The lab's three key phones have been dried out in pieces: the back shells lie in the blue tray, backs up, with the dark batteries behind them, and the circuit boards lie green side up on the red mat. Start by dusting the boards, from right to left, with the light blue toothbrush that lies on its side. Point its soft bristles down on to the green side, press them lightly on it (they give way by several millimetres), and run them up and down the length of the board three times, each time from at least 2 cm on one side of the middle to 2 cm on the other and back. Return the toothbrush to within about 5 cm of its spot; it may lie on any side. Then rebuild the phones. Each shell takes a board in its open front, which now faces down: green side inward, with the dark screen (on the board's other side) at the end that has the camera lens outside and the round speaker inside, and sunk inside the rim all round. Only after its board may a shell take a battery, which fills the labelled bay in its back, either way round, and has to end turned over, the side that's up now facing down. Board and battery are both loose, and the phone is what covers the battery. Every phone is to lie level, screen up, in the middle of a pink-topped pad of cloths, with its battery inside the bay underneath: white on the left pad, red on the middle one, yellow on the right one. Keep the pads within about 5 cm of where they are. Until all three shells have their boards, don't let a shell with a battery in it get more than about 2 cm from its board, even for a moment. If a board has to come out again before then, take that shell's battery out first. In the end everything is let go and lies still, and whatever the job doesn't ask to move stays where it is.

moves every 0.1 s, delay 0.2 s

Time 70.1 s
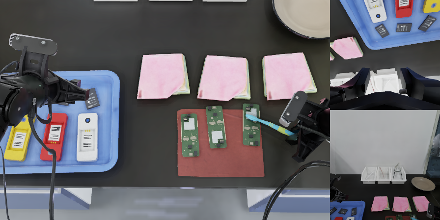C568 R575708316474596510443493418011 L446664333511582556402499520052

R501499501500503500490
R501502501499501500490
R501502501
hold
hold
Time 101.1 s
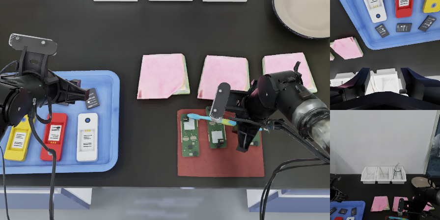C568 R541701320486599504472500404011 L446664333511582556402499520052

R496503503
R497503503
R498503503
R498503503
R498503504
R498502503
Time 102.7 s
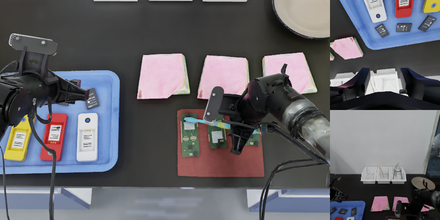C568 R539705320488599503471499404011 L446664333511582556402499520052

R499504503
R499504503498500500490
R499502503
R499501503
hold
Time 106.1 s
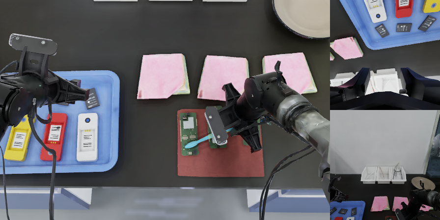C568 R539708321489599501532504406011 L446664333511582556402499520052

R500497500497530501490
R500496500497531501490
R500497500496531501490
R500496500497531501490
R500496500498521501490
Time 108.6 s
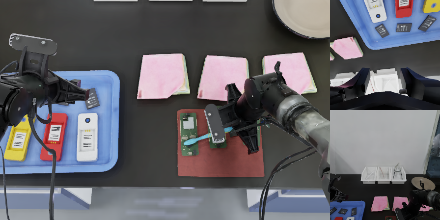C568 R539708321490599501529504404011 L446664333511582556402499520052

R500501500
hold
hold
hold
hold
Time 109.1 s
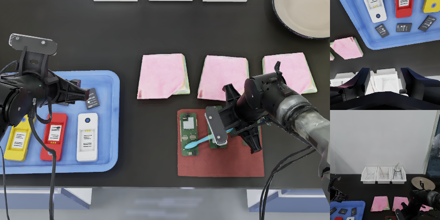C568 R539708321490599501535504406011 L446664333511582556402499520052

R500498500
R500496500
R500496500499509500490
R500496500498518500490
R500496500497527500490
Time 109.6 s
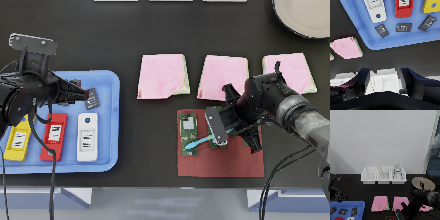C568 R539708321489599500535504407011 L446664333511582556402499520052

R500496500497530501490
R500496500497530501490
R500496500497530500490
R500496500497531500490
R500496500497531501490
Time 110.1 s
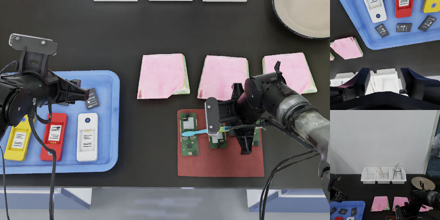C568 R539708321489599500502501400011 L446664333511582556402499520052

R500496500498521500490
R500496500499511500490
R500499500499504500490
R500501500
hold
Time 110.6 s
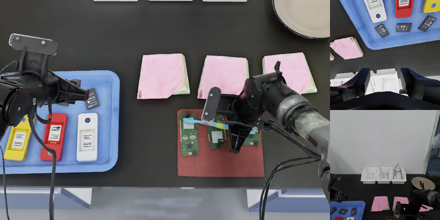C568 R539708321489599500473497404011 L446664333511582556402499520052

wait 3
R500498501
R500496501
R500496501502492500490
R500496500503482500490
R500496500504474499490
R500496501504471499490
R500496501504470500490
R500496500504470499490
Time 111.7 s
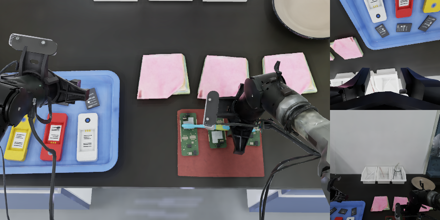C568 R539708321489599500489499401011 L446664333511582556402499520052

R500496500504470499490
R500496500504470499490
R500496501503479500490
R500496500502488500490
R500499500500495500490
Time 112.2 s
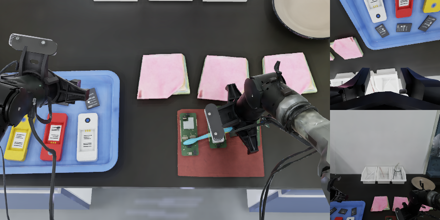C568 R539708321490599500528503404011 L446664333511582556402499520052

R499501500
hold
hold
hold
hold
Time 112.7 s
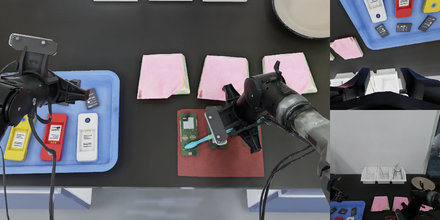C568 R539708321489599500535504406011 L446664333511582556402499520052

R500498500
R500495500501499500490
R500495500500509500490
R500495499499518500490
R500495499498526500490
R500495500497529501490
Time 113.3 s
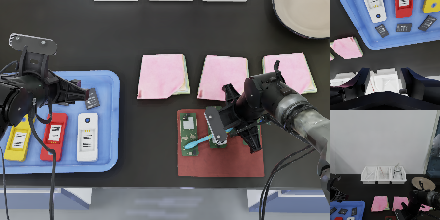C568 R539709321489599500532503405011 L446664333511582556402499520052

R500495500497529501490
R500495500498530500490
R500495500498530500490
R500495500498530501490
R500495501499520501490
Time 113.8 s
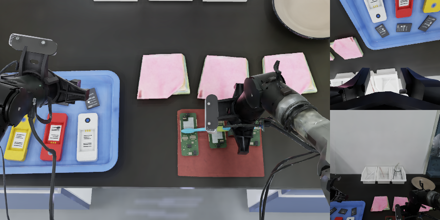C568 R539709321489599499493499400011 L446664333511582556402499520052

R500496501500511500490
R501498500500504500490
R501501500499502500490
hold
R501500501
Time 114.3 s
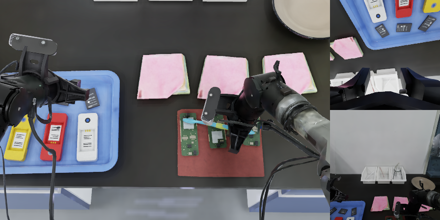C568 R539709321489599499473496404011 L446664333511582556402499520052

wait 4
R506486501505505502490 L501511505498493497500
R512472502511509504490 L501522512497486495500
R510474502510508504490 L501521511497487496500
R515476503511512505490 L503526512497486496500
R521481504511516505490 L505530512497484496500
R526483503512519506490 L508538513496481495500
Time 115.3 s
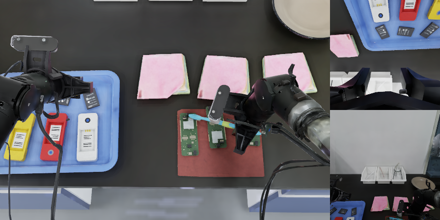C568 R542703320488599504466500406011 L446669336507583555400504507052

R526484503512520506490 L509542513496480495500
R518488504510515505490 L507532509497485496500
R515490504509514505490 L506532506497488497500
R515491504509515505490 L506535504496490499500
R517491504509515504490 L506538503496490499500
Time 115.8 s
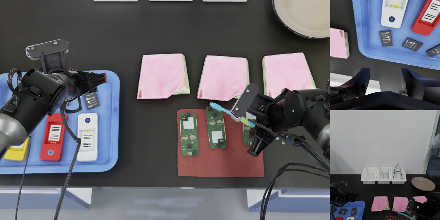C568 R552699319485597517446506416011 L449683341500586551402511481052

R518491503510516504490 L504542500493493502500
R519491503510516504490 L501542497491496504500
R518492503510516504490 L499541495490498505500
R521492502511518504490 L498525496493499504500
R524492501512520505490 L498509497497500503500
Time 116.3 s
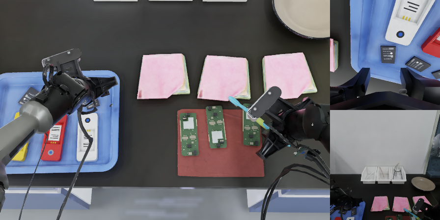C568 R559697316486595526430509429011 L452700343495591542405509469052

R527493500513522505490 L499497498
R528494499513523505490 L499494498
R528496498513524504490 L498495498
R528498498512524504490 L498495497
R528504498510524504490 L497495497
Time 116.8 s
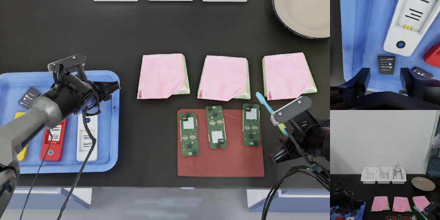C568 R569696312489592538413510452011 L452706342493592538405506468052

R526507498508522503490 L497496497
R521506501507517502490 L498497498
R514507505503511501490 L498498498
R509508508501507501490
R507509508500504500490
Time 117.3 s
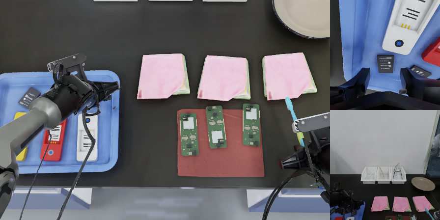C568 R578700307497590544403507478011 L451705342492592538405505469052

R506510508499503500490
R506509508499503500490
R505509508499503500490
R505508509500503499490
R505507510500502499490
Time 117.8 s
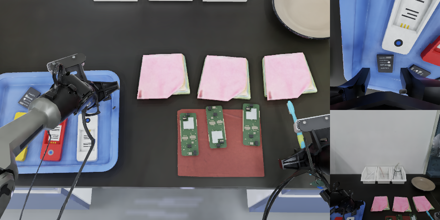C568 R579704306496592539402504481011 L451705342492592538405505469052

R505504510
R505501510502501498490
R505498511504501498490
R505498512504501498490
R505498512504500498490
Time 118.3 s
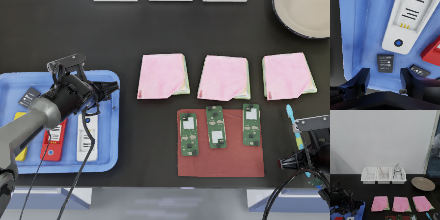C568 R579707305496594535401502483011 L451705342492592538405505469052

R505498511504500498490
R504497509504500498490
R503498506
R501499503
hold
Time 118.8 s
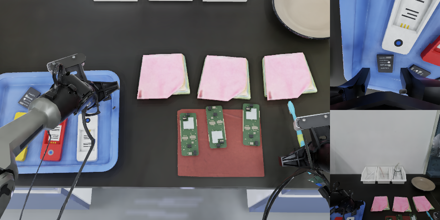C568 R580707308497593538401504484011 L451705342492592538405505469052

hold
hold
R500506500497500501490 L500506500499500501500
R500511500494500501490 L500510500498500501500
R500513500493500502490 L500513500497500501500
R500511499494501501490 L501514500497500501500
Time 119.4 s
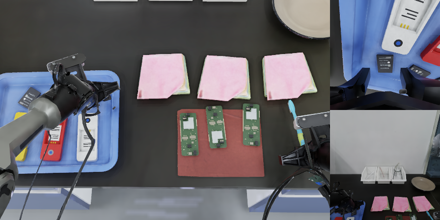C568 R580707308497593537401504483011 L451705342492592538405504469052

R500509498495500501490 L501513501497500501500
R499508498496500501490 L501512501497500501500
R499507498496500501490 L502511502
R499506498497500501490 L502510503498500501500
R499504498 L502507504
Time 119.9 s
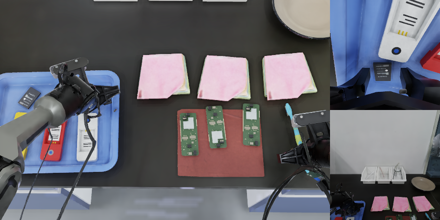C568 R580712309496595530401501484011 L451710341490594534405501469052

R499503498 L503504504
R499501498 L503502503
R499501497 L502501503
R499500497 L502501503
R499500497 L503501503
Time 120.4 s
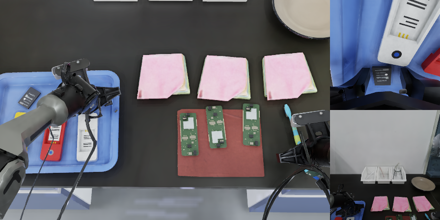C568 R580713309495596529401500484011 L451712341489594532405500469052

R499500497 L502501503
R499500497 L502501502
R499500497
R499500497
R499500497
R500501497
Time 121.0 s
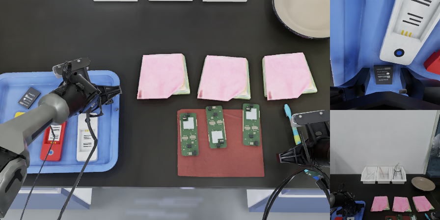C568 R580713309495596529401500484011 L451712342489594533405500469052

R500500498
hold
hold
R500500499499500500540 L500501499500500500460
R500501499499500500540 L500501499500500500460
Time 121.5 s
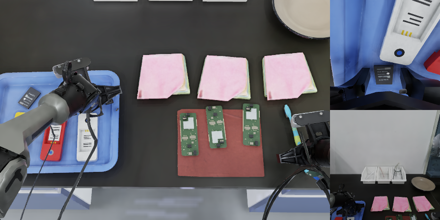C568 R580713308495596529401500484011 L451712342489594533405500469052

R500500500499500500537 L499501499499500500460
R500500501500500500517 L498501498499500500467
L498501499499500500467
L498500499499500500467
L498500498
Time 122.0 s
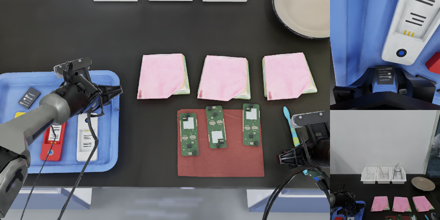C568 R580713308495596528401499484056 L452712342490594533405500469033

L499501498
hold
hold
R501483503508500498500 L500477500506499497490
R501465506517500496500 L501453501512499495490
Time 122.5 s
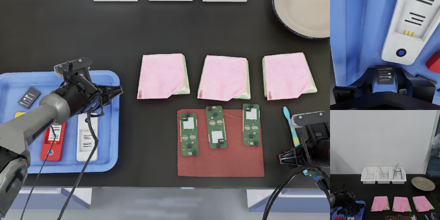C568 R580713308495596528401499484056 L452712342490594533405500470033

R498452507522502498500 L510437499514497488490
R494450506523504500500 L519431497514495482490
R486453509520507507500 L528440492509494477490
R480455512517510513500 L533449489506494475490
R474459516513511519500 L537455489503495474490
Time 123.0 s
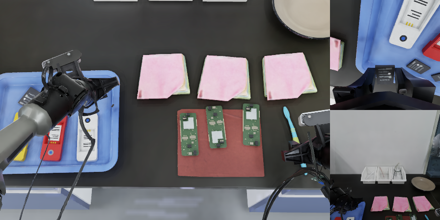C568 R580698311498587550401506486056 L455695340500590543407516467033

R472458520512511522500 L541456492502496474490
R470459521509510524500 L544453493503498473490
R469460521508510525500 L546451493503499472490
R468461520506509526500 L546447492504499471490
R467461519505509527500 L546444491504500471490
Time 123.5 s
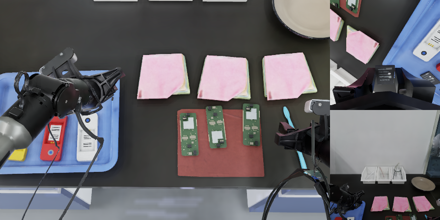C568 R570683316486577562401483498056 L467680334525587542419543459033

R466459517503507528500 L545441490504501471490
R465458516502506528500 L544438489504501471490
R464458514501505528500 L542435488504502470490
R463458513500505528500 L540432486504502470490
R462458511499504529500 L537429484504503469490
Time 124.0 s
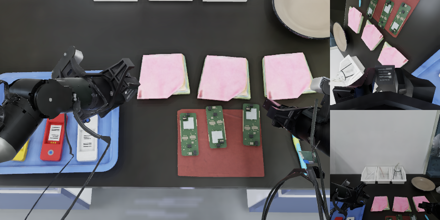C568 R557669321468567567413451506056 L482663327553574541438567459033

R462456509498503529500 L535427483504503469490
R462454506497501529500 L532424481504504469490
R462452504497500529500 L529422479504505469490
R462451501496499529500 L525421477504505469490
R462450500496498530500 L522420475504506469490
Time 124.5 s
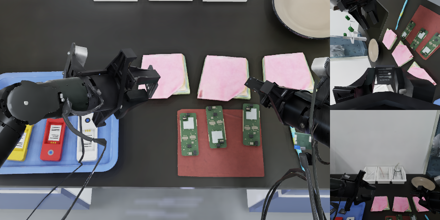C568 R543654324449554567435425511056 L494640319577551539462585464033

R463448497495496530500 L517419473503506469490
R463447494494495529500 L514418471503507468490
R466448492494494528500 L510438479502505476490
R468450490494494526500 L507459488501503484490
R474459492495495522500 L505475496499501490490
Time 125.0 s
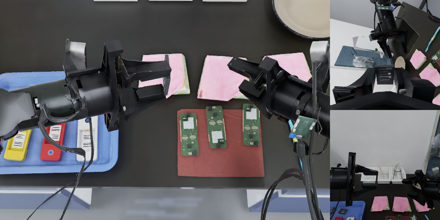C568 R529636322431538562463408515056 L500615309592521533489595471033

R476459490495494521500 L504482499498500492490
R478459489494494520500 L504482500498500492490
R479460489495493520500 L504482500498500492490
R484469492496495515500 L503484501498500493490
R487473492497495514500 L502490502498500495490
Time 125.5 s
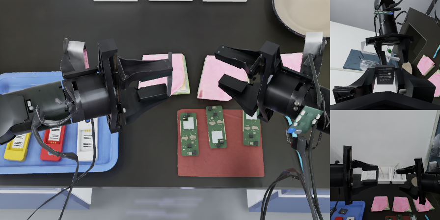C568 R520623318420525555484403520056 L501610307594515532494596472033

R488474493497495513500 L501495503499499497490
R488474492497495513500 L501500503
R489475493497495512500 L501502503
R490477493498496511500 L501503501
R491478494498496510500 L500503500
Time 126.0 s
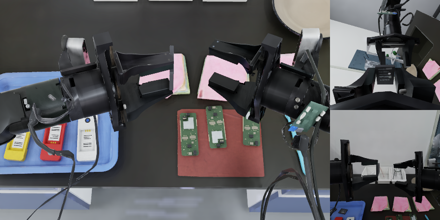C568 R516617316416518551494403523056 L501606307594510532500596471033

R491479494498496510500 L500502500
R492479495498496510500
R492480495498496510500
R493482496499497509500
R494484496499497508500
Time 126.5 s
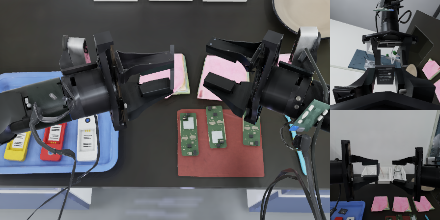C568 R514613314413514548498403525056 L501606307594510532500596471033

R495486497499498507500
R496486498500498507500
R496486498500498506500
R496486499500498506500
R497489499500498505500
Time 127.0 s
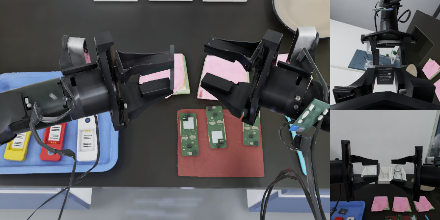C568 R514612314413513547500404526056 L501607307594510532500596471033

R498493499500499504500
R499497499
hold
hold
hold
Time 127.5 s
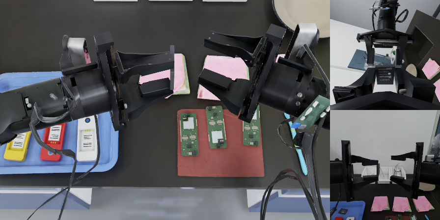C568 R513608313411508546505404526056 L502607307594510532500596471033

hold
R491501499499497500500
R485501499499495499500
R482500499499495499500
R488498500
R491498500500498500500
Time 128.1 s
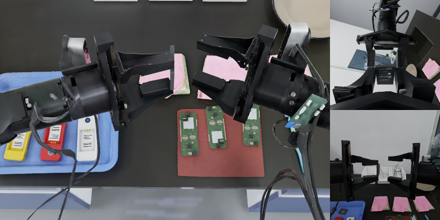C568 R509609313410509542504404527056 L502607307594510532500596471033

R492498502
R491498502500499500500
R492497502500499500500
R493497501500499500500
R493497501500499500500
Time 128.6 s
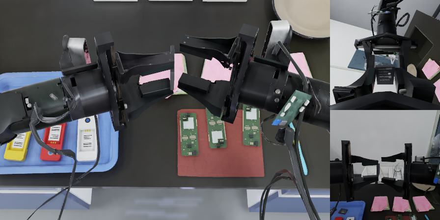C568 R504609312408509537502404529056 L502607307594510532500596471033

R494497501
R497497501
R500496501
R501496501
R501496502
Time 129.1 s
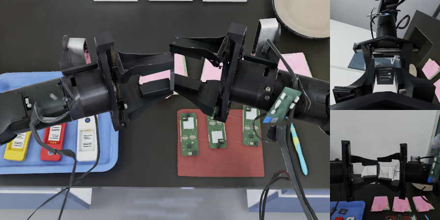C568 R501610312407509535501404529056 L502607307594510532500596471033

R502497501
R502497501
R502498501
R501498500
R501498500
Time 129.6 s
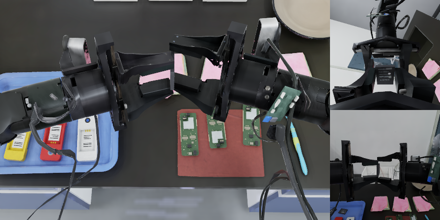C568 R501609313407509536502404530056 L502607307594510532500596471033

R501498500
hold
hold
hold
R500500499501499500460
R500500499501499500460
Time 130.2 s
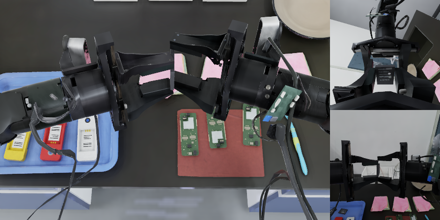C568 R502609313407509536502404529056 L502607307594510532500596471033

R500500499501499500460
R500500499500499500468
R500500499500499500468
R500500499500499500468
hold
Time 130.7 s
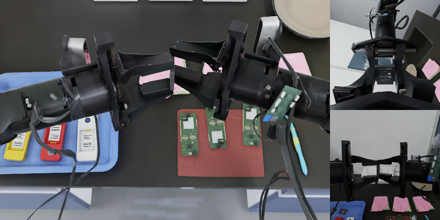C568 R502609313407509536502404529033 L502607307594510532500596471033

hold
hold
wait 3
L500500500500500500533
L500500500500500500533
L500500500500500500528
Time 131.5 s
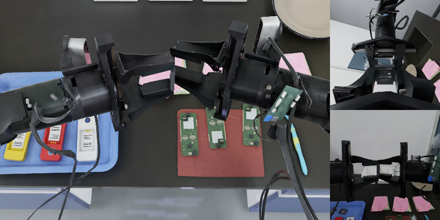C568 R502609313407509536501404529033 L502607307594510532500596471035

L500500500500500500509
hold
hold
hold
hold
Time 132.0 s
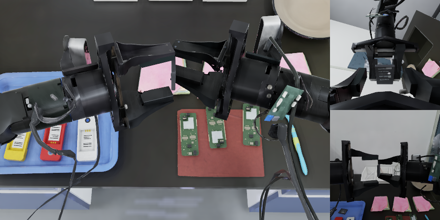C568 R502609313407509536501404528033 L502607307594510532500596471065

L485504503501495501500
L471507507503490503500
L464508507505488503500
R513506506502505497490 L466513510507488507500
R526512513504510494490 L469520514508489511500
R530514514504512493490 L475522514507490512500
R528522519506511489490 L476525516508491513500
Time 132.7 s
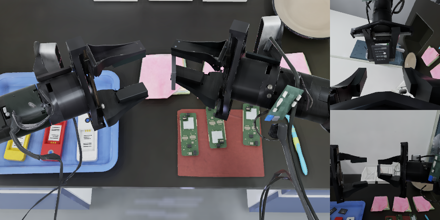C568 R503609313408510537501404528033 L491611311589513544499597475065

R524527524507510486490 L475527517508491514500
R521528525506509485490 L477524517508491513500
R521531528506509483490 L475525517507491515500
R521536532505509482490 L473526518508491516500
R520534531505508483490 L475524516507492515500
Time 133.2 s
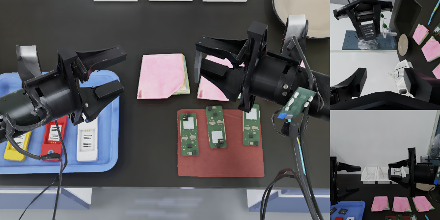C568 R512616320414519548490403522033 L482621316581523554484597483065

R522534531505507482490 L473525516507493516500
R524535531505507481490 L472526516507493518500
R523532528505507482490 L473524514506493517500
R525531528505506481490 L472526513506494518500
R528531529506506480490 L469527513506494519500
